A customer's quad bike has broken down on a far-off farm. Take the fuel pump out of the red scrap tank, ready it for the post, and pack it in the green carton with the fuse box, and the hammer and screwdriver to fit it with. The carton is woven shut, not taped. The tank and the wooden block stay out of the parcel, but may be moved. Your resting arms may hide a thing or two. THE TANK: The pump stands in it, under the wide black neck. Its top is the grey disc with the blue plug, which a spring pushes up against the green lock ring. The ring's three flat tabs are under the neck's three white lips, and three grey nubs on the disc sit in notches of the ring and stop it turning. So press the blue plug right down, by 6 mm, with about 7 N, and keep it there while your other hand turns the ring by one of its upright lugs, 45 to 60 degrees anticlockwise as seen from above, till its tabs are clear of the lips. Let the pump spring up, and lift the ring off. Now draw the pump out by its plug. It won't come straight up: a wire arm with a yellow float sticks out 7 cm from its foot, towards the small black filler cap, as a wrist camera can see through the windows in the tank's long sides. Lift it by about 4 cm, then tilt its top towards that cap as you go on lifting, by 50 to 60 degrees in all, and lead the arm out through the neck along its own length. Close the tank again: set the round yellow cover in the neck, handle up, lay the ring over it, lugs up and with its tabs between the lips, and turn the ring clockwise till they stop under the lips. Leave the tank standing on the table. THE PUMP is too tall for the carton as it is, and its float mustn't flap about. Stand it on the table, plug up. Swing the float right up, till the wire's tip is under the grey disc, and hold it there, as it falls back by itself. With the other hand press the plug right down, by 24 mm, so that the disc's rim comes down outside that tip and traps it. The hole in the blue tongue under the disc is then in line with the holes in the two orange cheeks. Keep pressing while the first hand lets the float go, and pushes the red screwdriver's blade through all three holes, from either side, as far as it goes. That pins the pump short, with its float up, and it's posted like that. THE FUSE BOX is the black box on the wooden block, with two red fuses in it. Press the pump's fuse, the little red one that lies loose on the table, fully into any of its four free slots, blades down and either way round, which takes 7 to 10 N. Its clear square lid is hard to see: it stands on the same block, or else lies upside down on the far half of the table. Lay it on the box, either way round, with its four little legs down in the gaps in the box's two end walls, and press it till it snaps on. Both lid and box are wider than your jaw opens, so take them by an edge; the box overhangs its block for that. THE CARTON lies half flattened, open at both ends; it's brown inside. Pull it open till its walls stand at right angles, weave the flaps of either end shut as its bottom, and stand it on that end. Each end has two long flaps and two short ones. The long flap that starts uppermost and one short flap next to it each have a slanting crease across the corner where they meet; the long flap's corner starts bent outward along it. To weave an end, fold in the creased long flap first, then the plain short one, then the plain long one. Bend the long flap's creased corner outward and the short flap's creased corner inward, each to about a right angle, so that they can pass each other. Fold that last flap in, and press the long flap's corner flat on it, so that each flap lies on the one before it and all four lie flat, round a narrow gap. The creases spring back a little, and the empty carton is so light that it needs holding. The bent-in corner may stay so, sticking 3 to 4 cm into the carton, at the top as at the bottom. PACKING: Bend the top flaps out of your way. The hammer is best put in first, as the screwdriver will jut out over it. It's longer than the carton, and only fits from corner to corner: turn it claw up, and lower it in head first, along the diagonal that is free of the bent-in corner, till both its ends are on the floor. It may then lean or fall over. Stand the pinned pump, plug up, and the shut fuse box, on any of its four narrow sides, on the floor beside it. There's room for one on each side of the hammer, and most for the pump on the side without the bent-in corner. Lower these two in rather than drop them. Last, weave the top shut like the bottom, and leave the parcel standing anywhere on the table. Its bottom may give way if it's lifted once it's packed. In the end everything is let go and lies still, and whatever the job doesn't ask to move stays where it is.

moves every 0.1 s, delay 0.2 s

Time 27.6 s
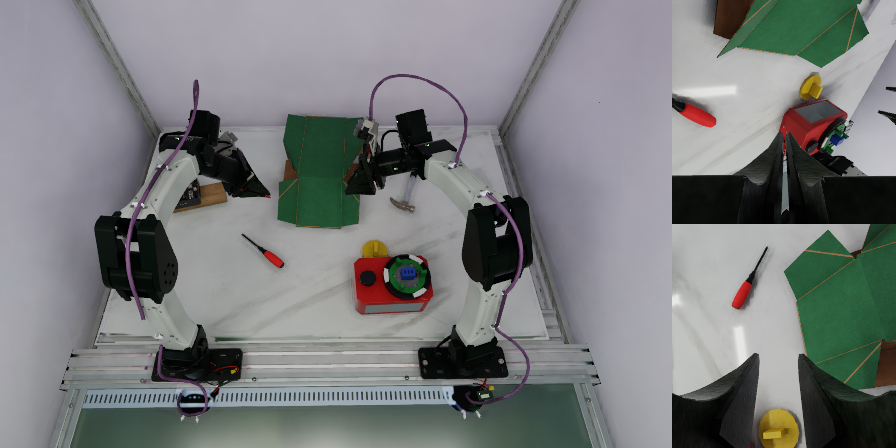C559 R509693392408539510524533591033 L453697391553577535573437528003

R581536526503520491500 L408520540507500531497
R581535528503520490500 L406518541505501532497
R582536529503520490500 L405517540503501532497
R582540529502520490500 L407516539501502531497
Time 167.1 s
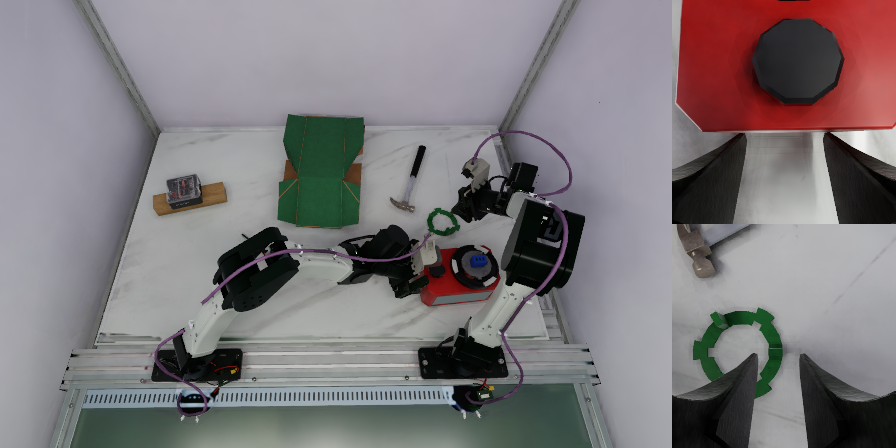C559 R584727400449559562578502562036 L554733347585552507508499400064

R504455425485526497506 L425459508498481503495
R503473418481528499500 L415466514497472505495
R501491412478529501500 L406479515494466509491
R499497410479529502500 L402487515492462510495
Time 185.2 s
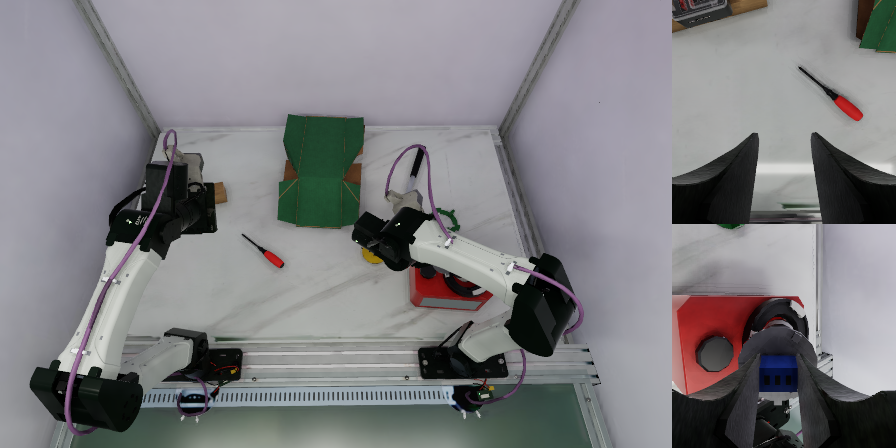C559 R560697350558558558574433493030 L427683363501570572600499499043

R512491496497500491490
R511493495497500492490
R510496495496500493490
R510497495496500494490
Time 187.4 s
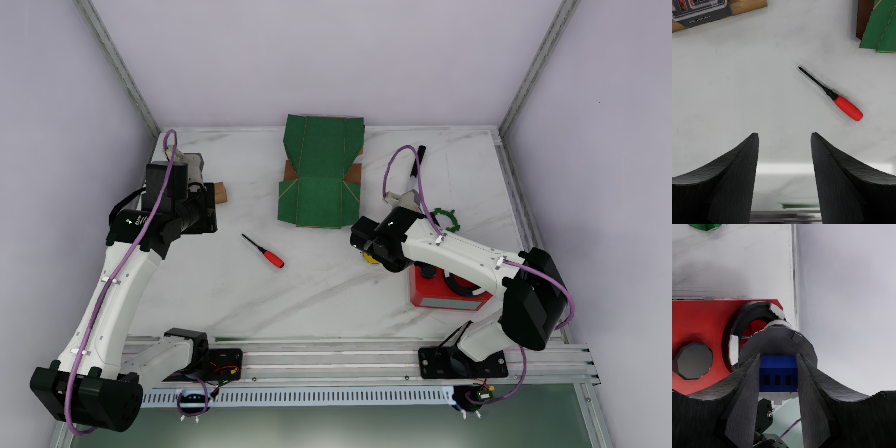C559 R562695350564549558565424492030 L427683363501570572600499499043

R514489495497500494490
R515488495497500495490
R515487495497500495490
R516486494497500496490
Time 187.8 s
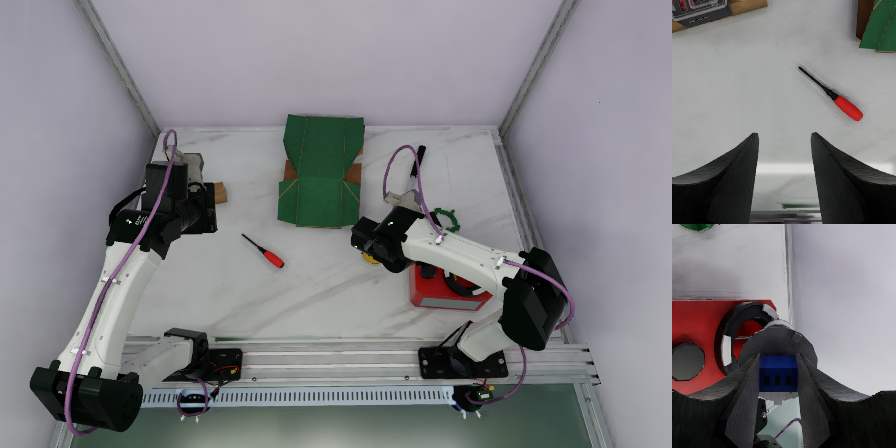C559 R563693350565548559563423492030 L427683363501570572600499499043

R517485494497499496490
R516486494496499495490
R516485494496499496490
R515485495496499496490
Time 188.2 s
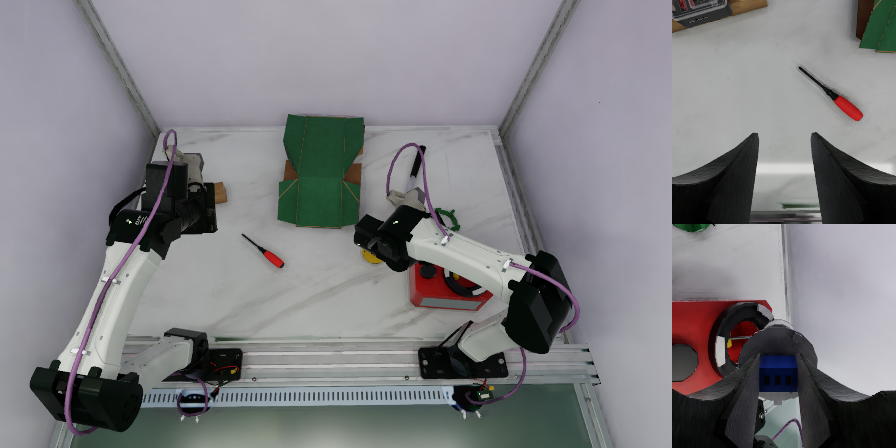C559 R565692350565548559564423491030 L427683363501570572600499499043

R514484495496499495490
R515481495496499496490
R500500500500500500490
hold
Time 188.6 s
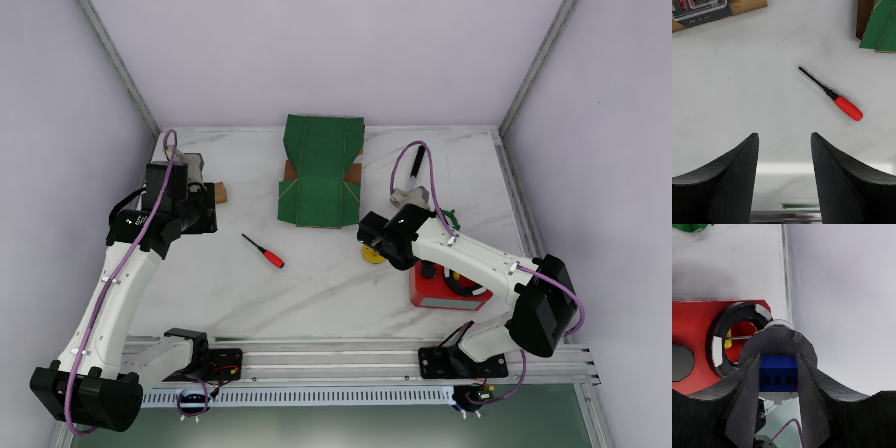C559 R566691350565549558565425490030 L427683363501570572600499499043

hold
R502499499
R503499499
R503499499
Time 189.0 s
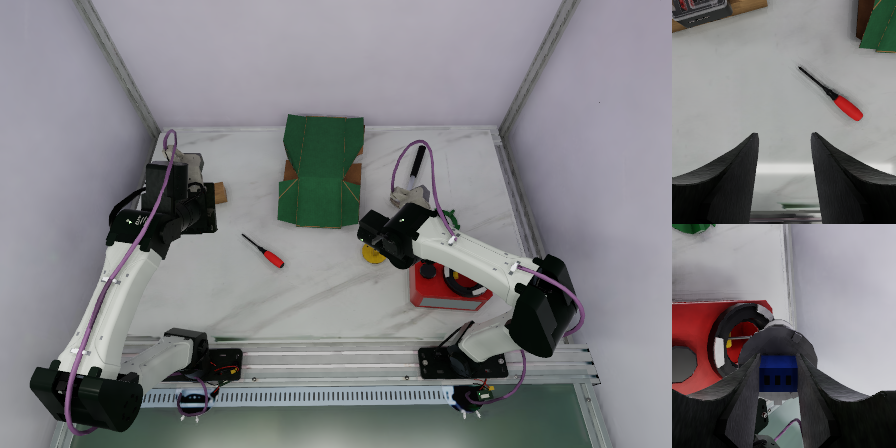C559 R566691351565549558566426490030 L427683363501570572600499499043

R503499499
R504500497498500496490
R506501496496500492490
R507503495495500490490
R508503494493499488490
R510502493494499489490
R513500493494500490490
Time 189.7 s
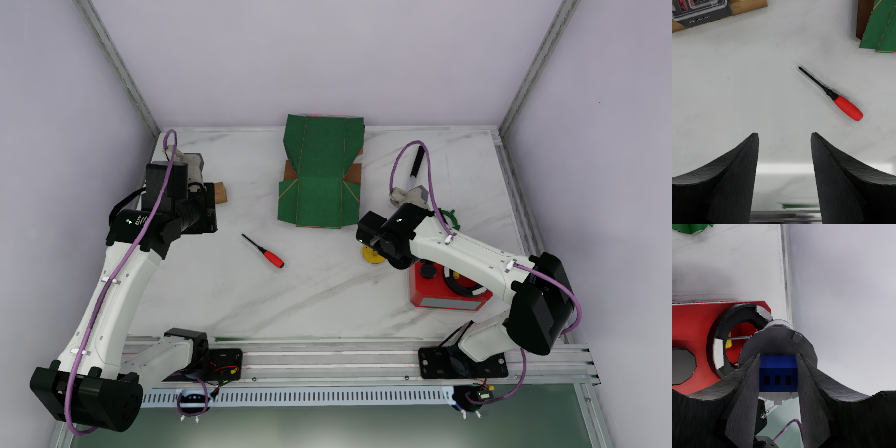C559 R565692351566548558564424490030 L427683363501570572600499499043

R515498492495500491490
R516498492494500492490
R517497492494500493490
R518496492495500493490
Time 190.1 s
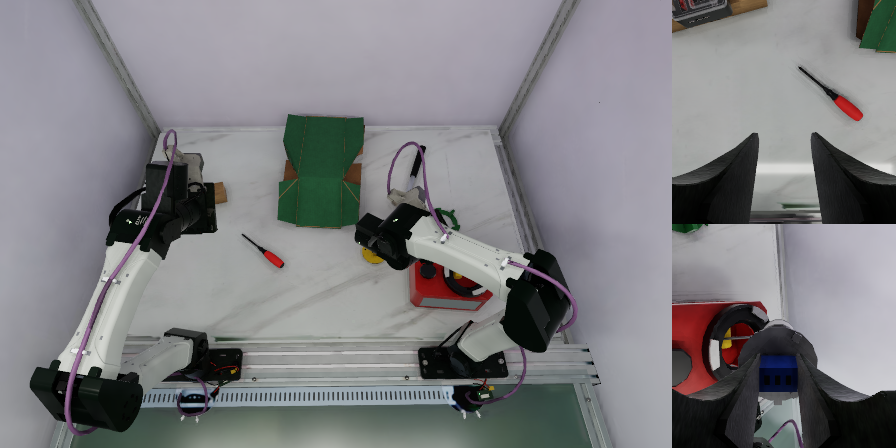C559 R566692351567546558562422491030 L427683363501570572600499499043

R518496492495500493490
R517496491494499493490
R516493491494499493490
R516490491494499493490
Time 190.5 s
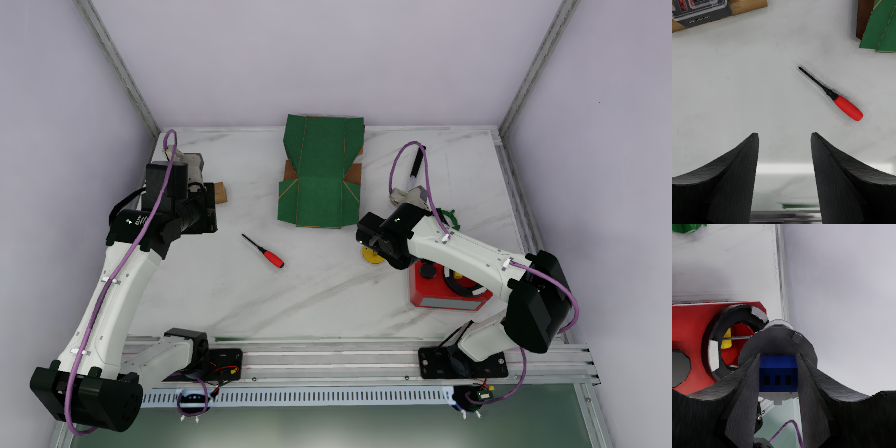C559 R566691351567546558562422490030 L427683363501570572600499499043

R517489491494499493490
R517486491494499493490
R517483491494498493490
R517482492494498493490
R500500500500500500490
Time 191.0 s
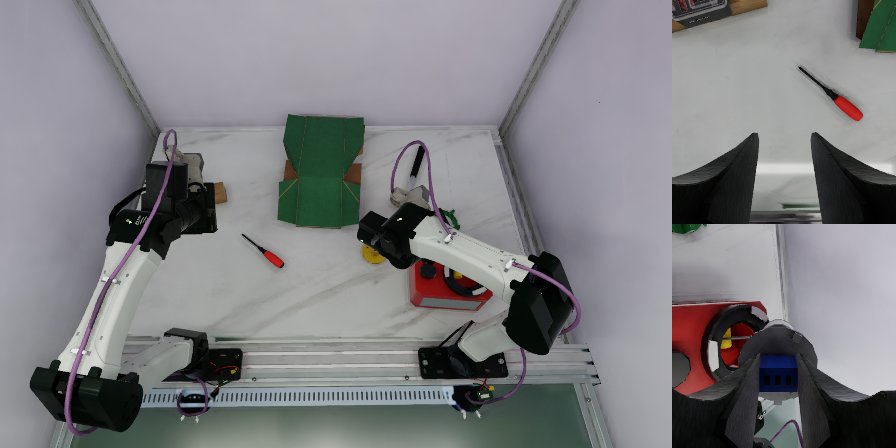C559 R567691351567547558563423489030 L427683363501570572600499499043

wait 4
R502499500
R503500498498500496490
R505501496496499494490
R507501494494499492490
R508500492493498491490
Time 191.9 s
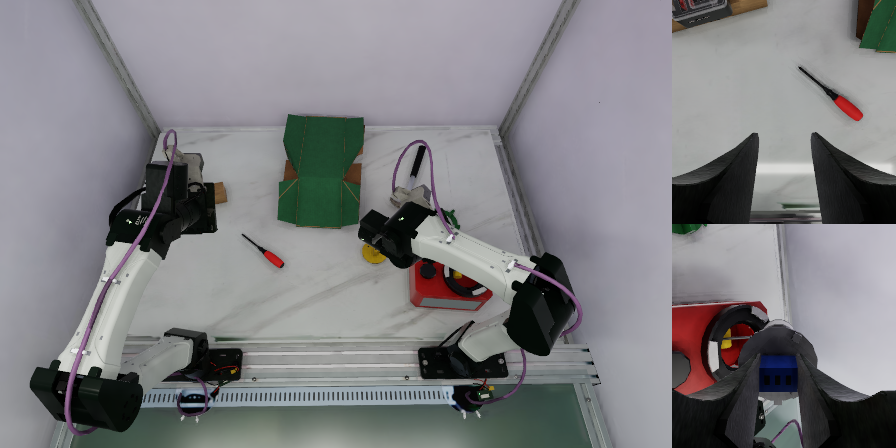C559 R567691351567547557563424488030 L427683363501570572600499499043

R510498492493498492490
R512495492494498492490
R513495493494499493490
R514493492494499493490
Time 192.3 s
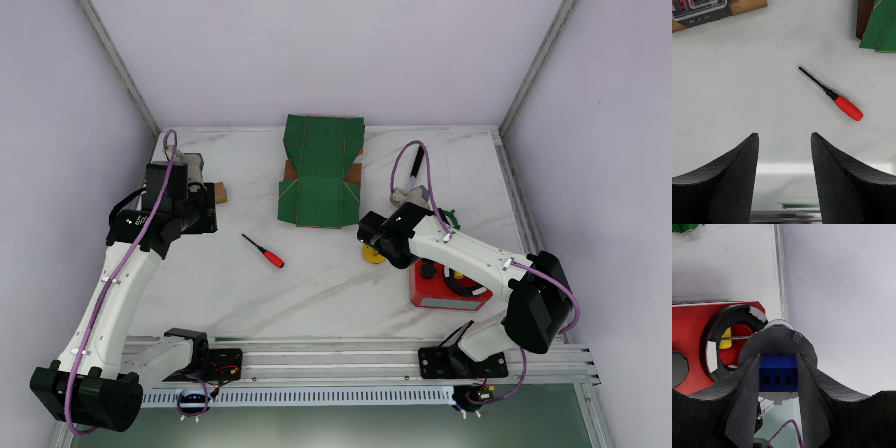C559 R567691351568546557562422489030 L427683363501570572600499499043

R516490492494499493490
R515490492494498493490
R515490492494498493490
R515490492494498493490
R515490492494498493490
R515490492494498492490
R515490492494498492490
R515490492494498492490
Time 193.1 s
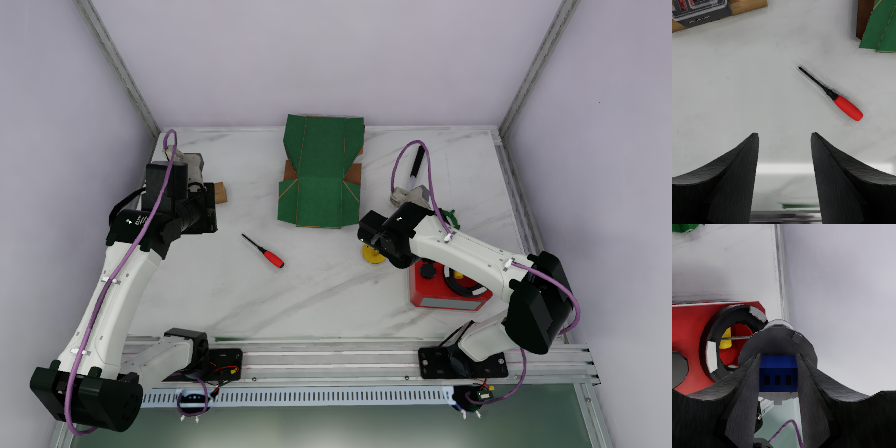C559 R567691351568547557562423489030 L427683363501570572600499499043

R515490492495498492490
R515490492495498492490
R513492491494498493490
R511495490494499494490
R511495490494499494490
R509497489494499495490
R508499488494500495490
R508500488494501495490
R507502487494501496490
R506503487493501496490
R507502487493500496490
R510501487493500496490
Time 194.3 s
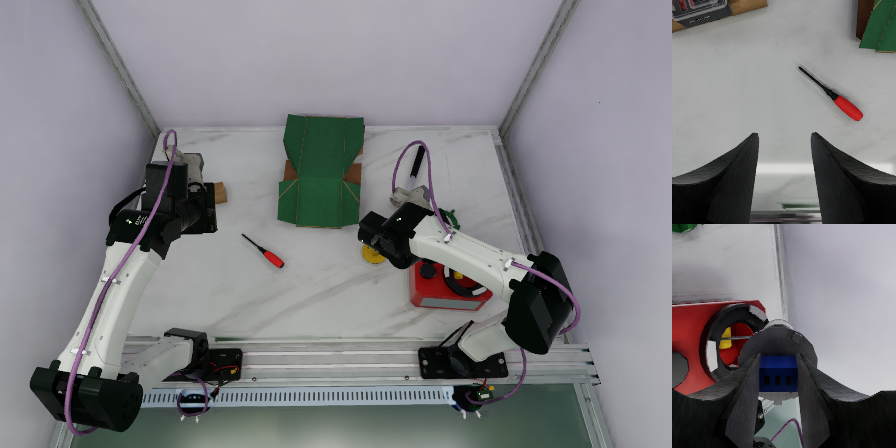C559 R567691351568546557563423488030 L427683363501570572600499499043

R512499488493500496490
R514497487492500496490
R514498487492500496490
R513498487492500496490
R512498487492499496490
R512498487492499496490
R512498487493499496490
R512498487492499496490
R512498487492499496490
R513498487492500496490
R511501487492499495490
R509504487492499495490
R508507486492499495490
R508509486492500495490
R508510487493500495490
R506512488493500495490
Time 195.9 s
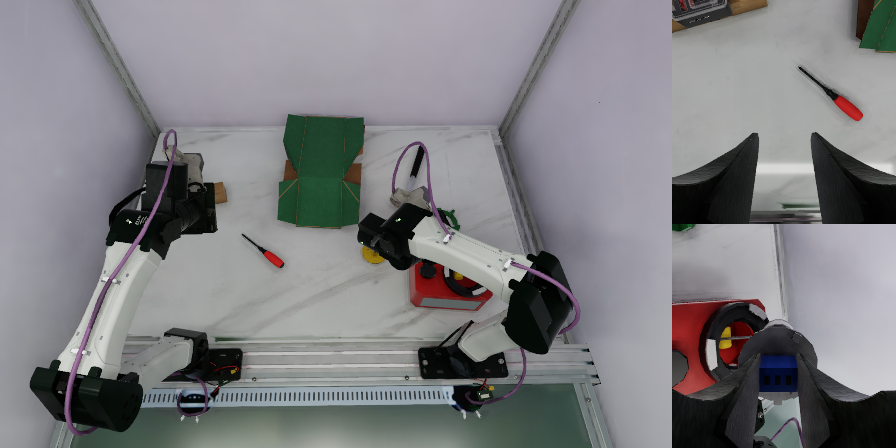C559 R567692350568546557562423488030 L427683363501570572600499499043

R505514488494501495490
R504514489494501496490
R504512490494501496490
R506509490494501496490
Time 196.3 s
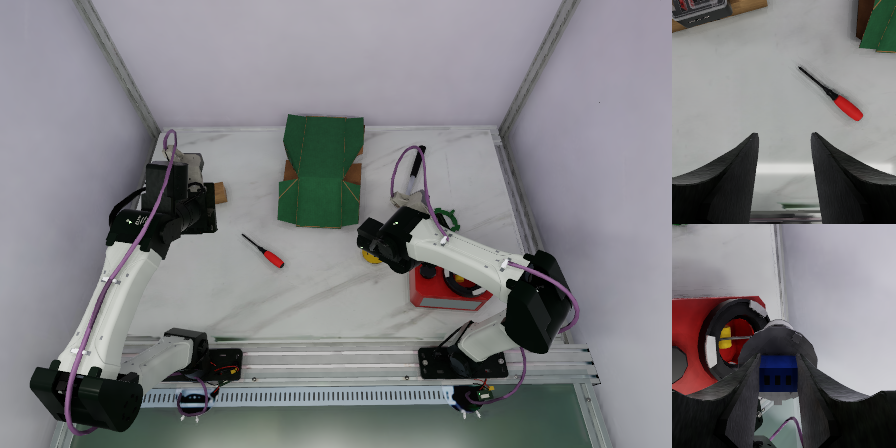C559 R567693349568546557561422489030 L427683363501570572600499499043

R506508490494501497490
R507507490494501496490
R507507490493500496490
R507507490493500496490
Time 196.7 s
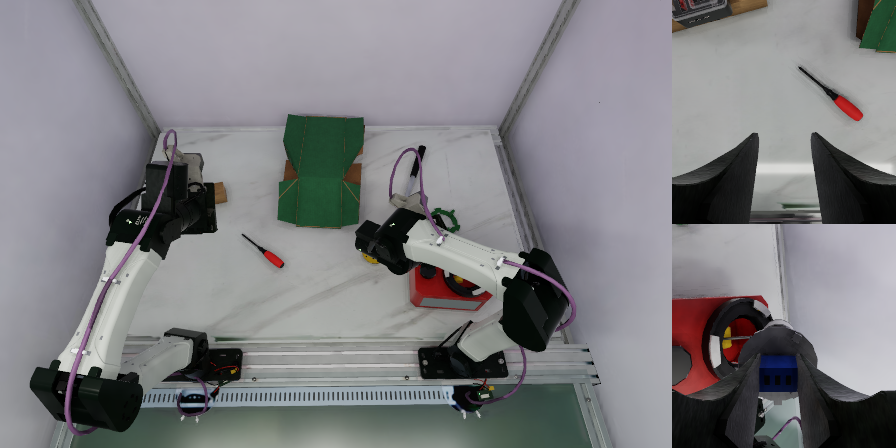C559 R567694349569545557561422489030 L427683363501570572600499499043

R507507490493500496490
R507507490493500496490
R507507490493500496490
R507507490493500496490
R507507490493500496490
R507507490493500496490
R506506491494500497490
R504504493495501498490
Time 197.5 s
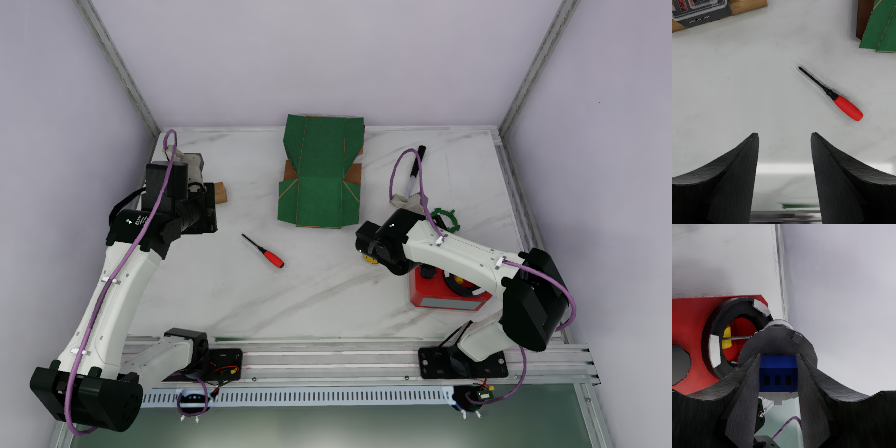C559 R567694349569545556560421489030 L427683363501570572600499499043

R503503494496501499490
R504503494496501499490
R504503494496501499490
R504503494496501499490
R504503494496501499490
R504503494496501499490
R504502494496501499490
R503502495496501499490
R503502495496501500490
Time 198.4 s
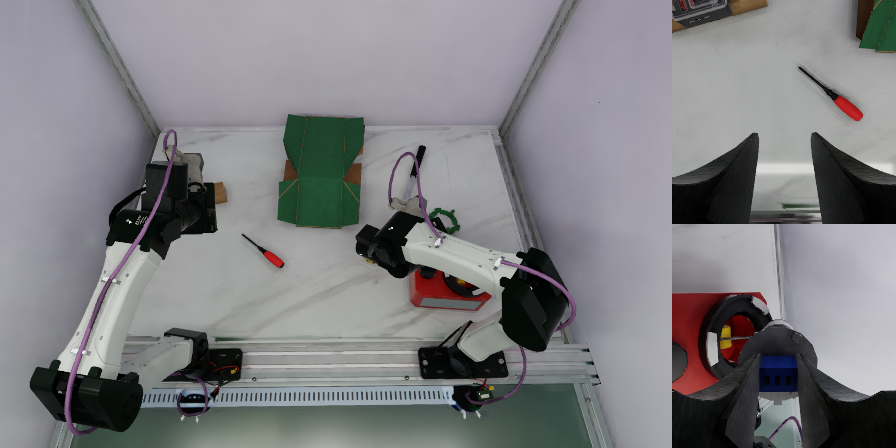C559 R567695348569544557559420491030 L427683363501570572600499499043

R503502495496502500490
R503502495496502500490
R503499496496502500490
R504496496496501500490
R505495497496501500490
R506492497496501500490
R506489498496501500490
R507488498497502500490
R507485498497501500490
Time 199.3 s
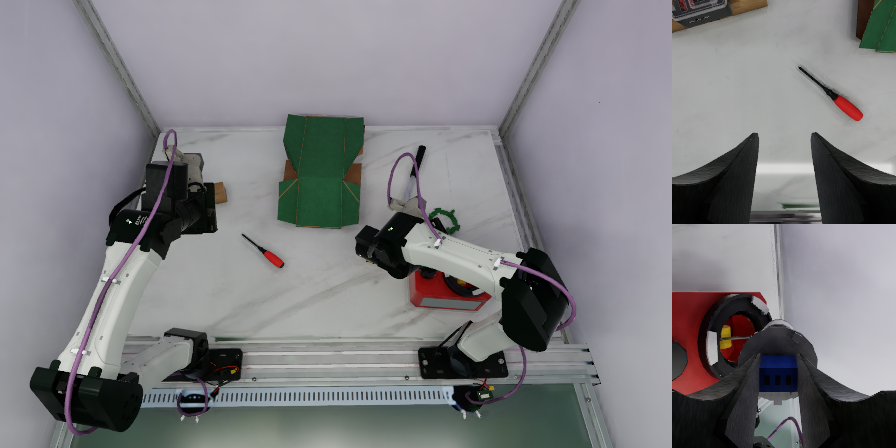C559 R567695348569544557559419492030 L427683363501570572600499499043

R504484501
R501484503501500504490
R500483504502501505490
R500482504503501506490
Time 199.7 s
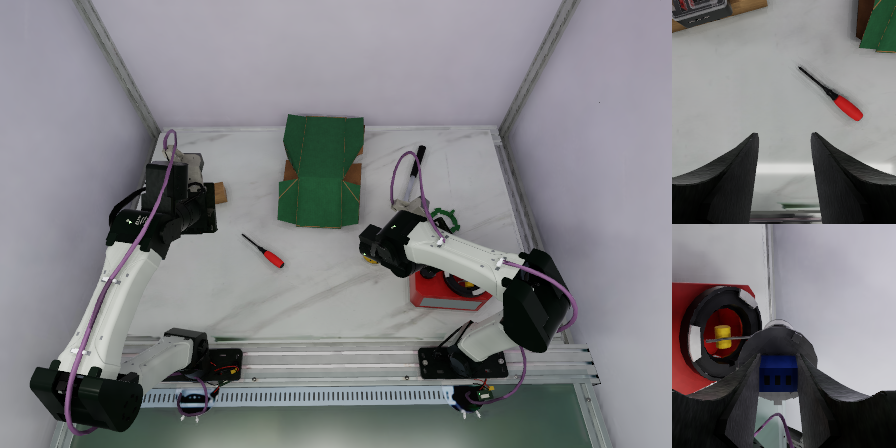C559 R570694347571544554555417496030 L427683363501570572600499499043

R500483504503500505490
R501482503502500505490
R501482503502500505490
R501482504502500505490
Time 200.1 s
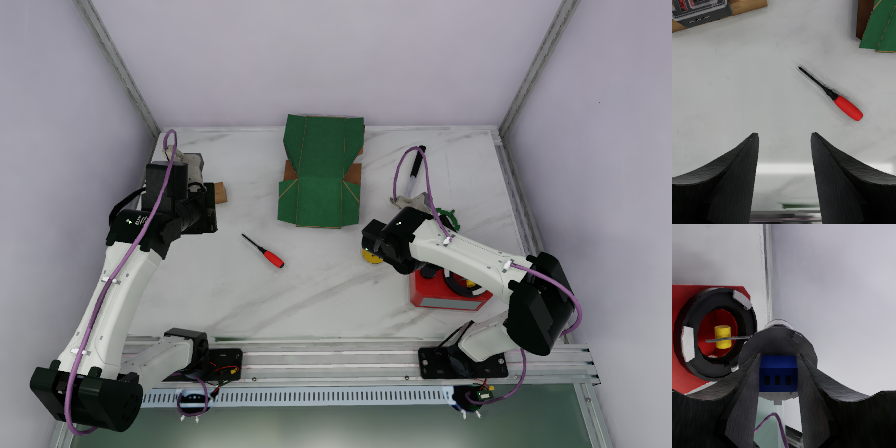C559 R571691347571545554556417495030 L427683363501570572600499499043

R502482503502500504490
R502481502502500505490
R501481502502500505490
R501480502502501505490
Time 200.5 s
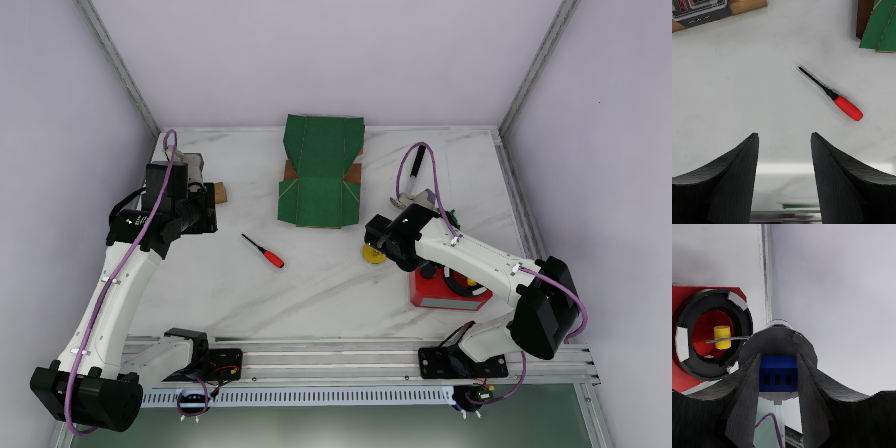C559 R572689347570546554558418495030 L427683363501570572600499499043

R501480502502501505490
R501481501502501504490
R502481500502500504490
R503480500501500504490
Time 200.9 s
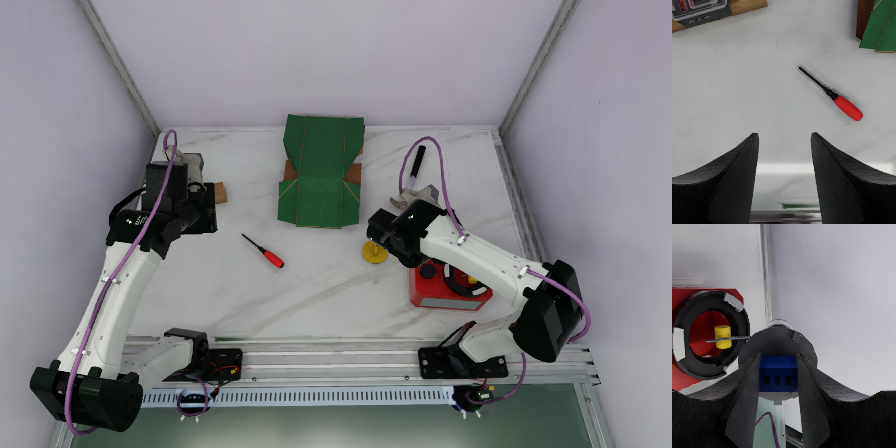C559 R572687348569547554559420494030 L427683363501570572600499499043

R504480499501500504490
R504479499501500505490
R504479499501500504490
R504480499501500504490
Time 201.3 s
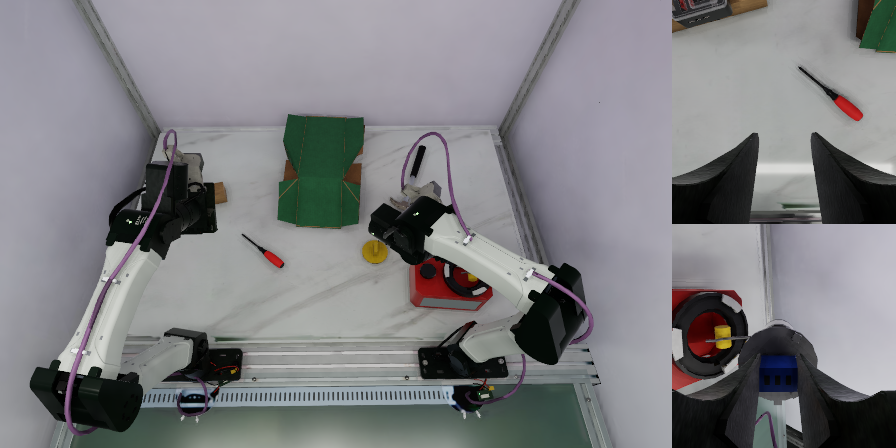C559 R572685348568549555561421494030 L427683363501570572600499499043

R504479499501500505490
R505479498501500505490
R504479498501500505490
R504479498502500505490
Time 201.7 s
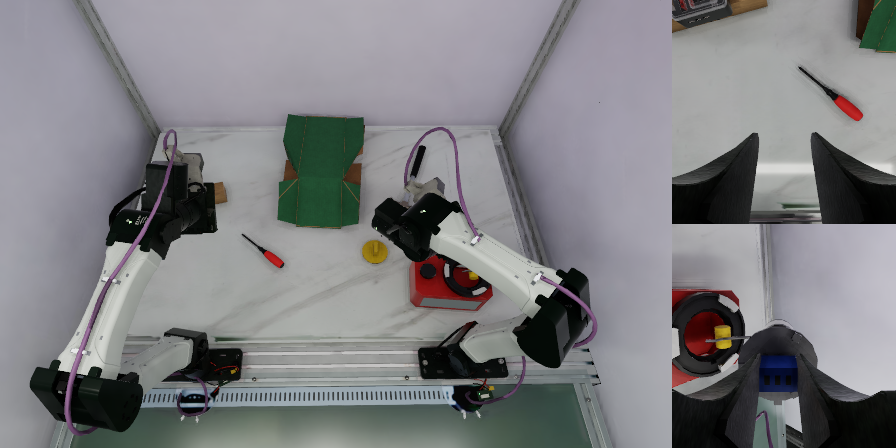C559 R573683348567550555562422494030 L427683363501570572600499499043

R504480498501500505490
R505481498501501505490
R505480498501501505490
R505479498502500506490
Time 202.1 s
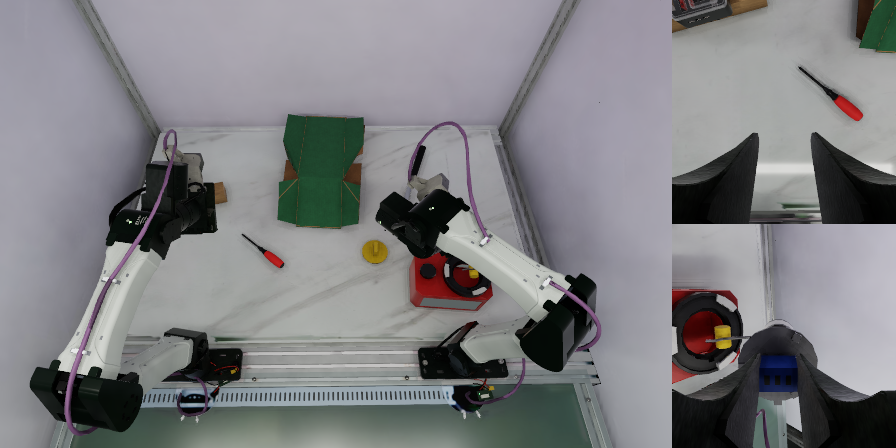C559 R573680348566552555565424494030 L427683363501570572600499499043

R504480498502500505490
R505479497502500506490
R505479498502500506490
R504480498502500506490
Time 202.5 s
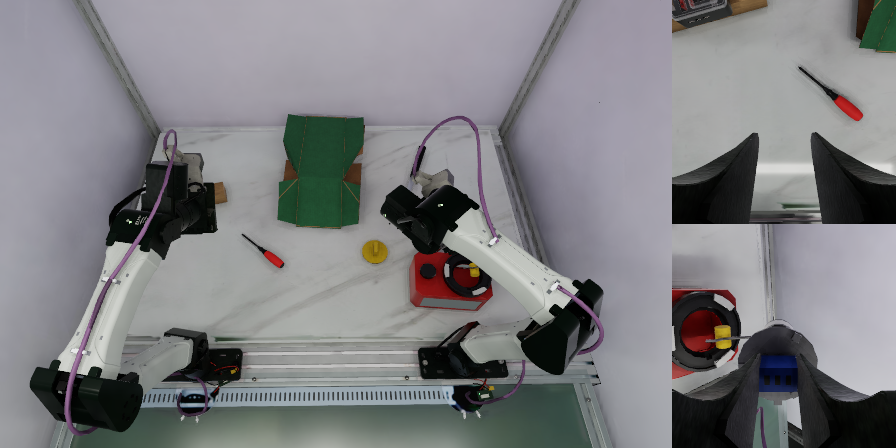C559 R574677348564554554567426494030 L427683363501570572600499499043

R504480498502500506490
R504480498502500506490
R504481498502500506490
R503483498502500505490
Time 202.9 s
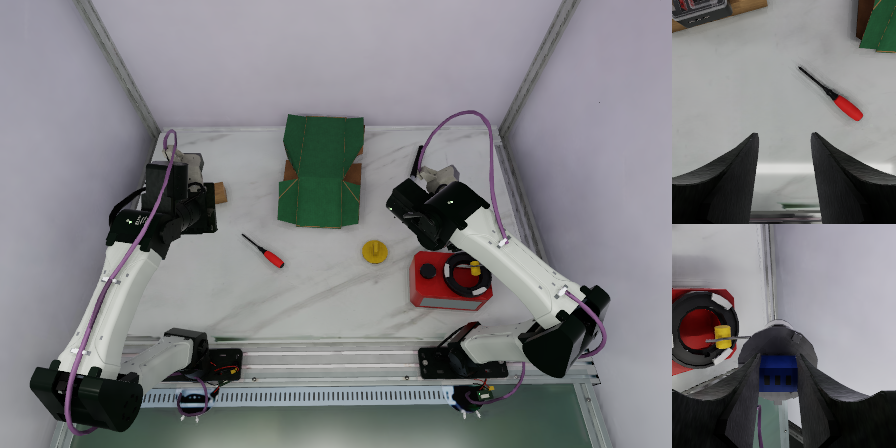C559 R575675348563556554570429494030 L427683363501570572600499499043

R503485498502500504490
R502487498502500503490
R502488499503500503490
R502488499503500503490
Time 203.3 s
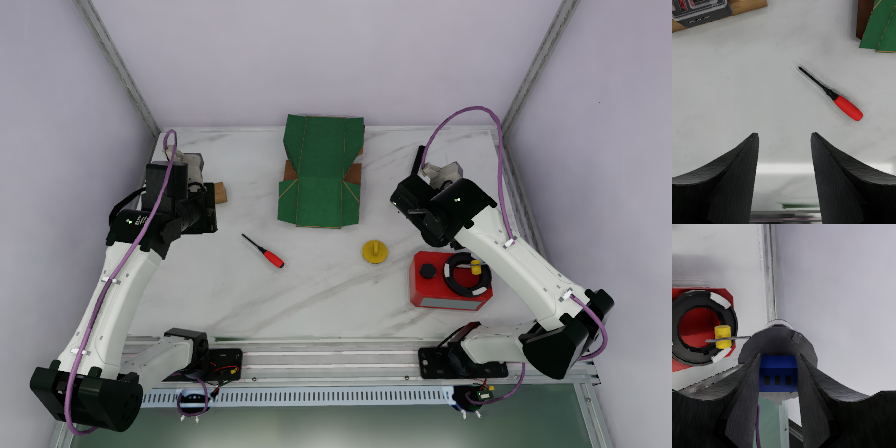C559 R575673348562557554571430494030 L427683363501570572600499499043

R501488499503500503490
R501488499503500503490
R501488499503500503490
R501488499503500503490
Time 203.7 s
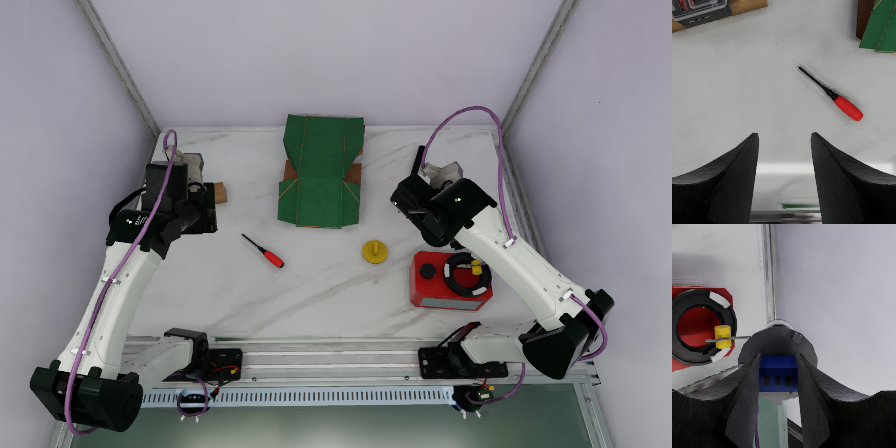C559 R575673348562558554571430494030 L427683363501570572600499499043

R501488499503500503490
R501488499503500503490
R501488499503500503490
R502489499503500503490
R503493498
R503497497
R502499498
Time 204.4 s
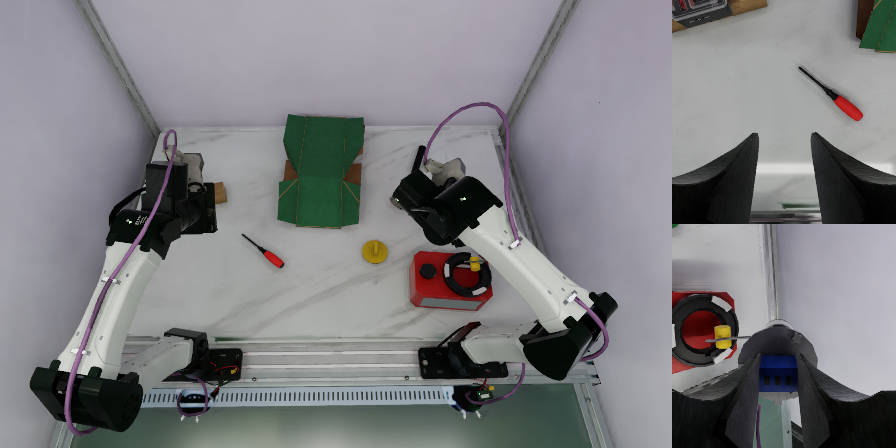C559 R575671349560557556573432492030 L427683363501570572600499499043

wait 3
R482492504507493504490
R464484509515485508490
R448483513508477512490
R442486517499474514490
